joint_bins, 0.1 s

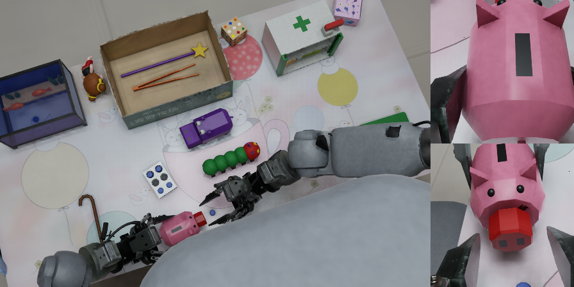R joints -35 49 -60 78 19 17 -26, 192 22 72, -14 82 -56, 99 15 -3, 50. L joints 85 -63 -18 -82 15 -22 55, 179 101 56, 10 -78 -61, -99 -14 1, 66. Camera 99 33 1221, 21 -7 -97, -31 -95 0

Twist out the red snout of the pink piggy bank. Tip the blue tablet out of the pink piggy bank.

129 125 128 131 128 127 127 146 128 128 128 129 128 127 128 75
